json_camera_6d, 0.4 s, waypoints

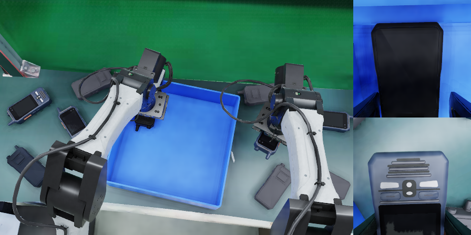R 245 35 891, 10 25 96, 86 46 -21, 54. L -78 -28 971, 4 15 99, 97 22 -7, 64. Camera 949, 0 -32 -95
{"right": {"position": [0.245, 0.035, 0.891], "rotation": [0.499, -0.851, 0.164, 0.860, 0.464, -0.210], "gripper": 0.054}, "left": {"position": [-0.078, -0.028, 0.971], "rotation": [0.227, -0.964, 0.138, 0.973, 0.219, -0.071], "gripper": 0.064}}

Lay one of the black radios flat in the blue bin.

{"right": {"position": [0.119, -0.009, 0.860], "rotation": [0.266, -0.957, 0.116, 0.962, 0.256, -0.094], "gripper": 0.038}, "left": {"position": [-0.115, -0.052, 0.880], "rotation": [0.070, -0.992, 0.109, 0.997, 0.068, -0.026], "gripper": 0.069}}
